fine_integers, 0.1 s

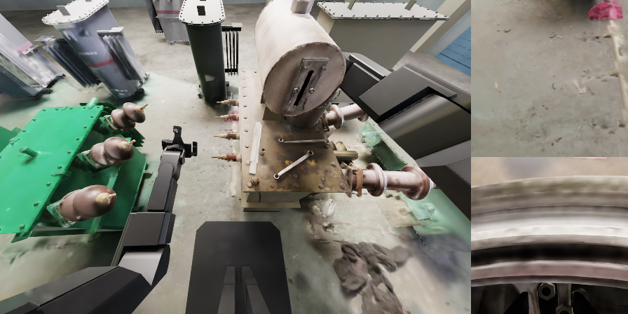R 797 -302 120, 43 12 -90, 10 -99 -9, 24. L 601 278 -26, 83 12 -55, 3 -99 -16, 99. Base. Camera 219 26 497, 51 0 -86, 0 -100 1
79716,-30245,12050,-29537,-1169,-6715,2433,60111,27765,-2619,-26305,722,-14047,9894,0,0,0

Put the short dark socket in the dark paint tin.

79614,-30701,13891,-29584,-1222,-6667,2476,60111,27765,-2619,-26305,722,-14047,9892,0,0,3
